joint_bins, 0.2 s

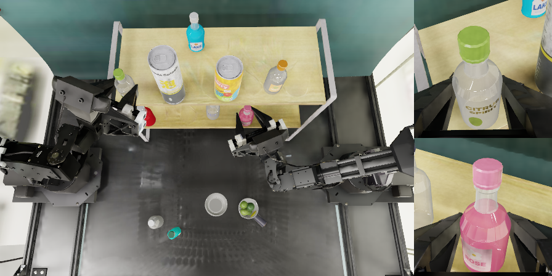R joints 9 2 38 90 -76 -56, 139 -100 229, 93 35 -15, 36 -93 10, 37. L joints -11 -24 20 -110 -84 102, 138 175 407, 89 -31 -34, -36 -93 -10, 35. Camera -117 -4 894, 27 2 -96, 0 -100 -2

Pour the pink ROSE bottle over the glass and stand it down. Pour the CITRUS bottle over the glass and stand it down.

137 126 129 130 125 106 0 112 139 123 135 121 143 0
